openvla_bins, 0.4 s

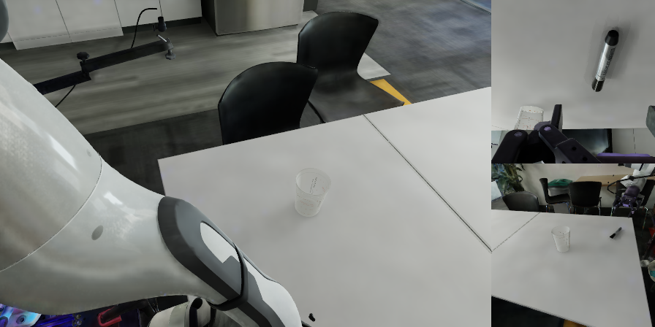R -12 289 652, 7 -1 100, -100 -3 7, 82. Camera 766, 1 -69 -72

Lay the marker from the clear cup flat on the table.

128 129 129 128 128 128 255
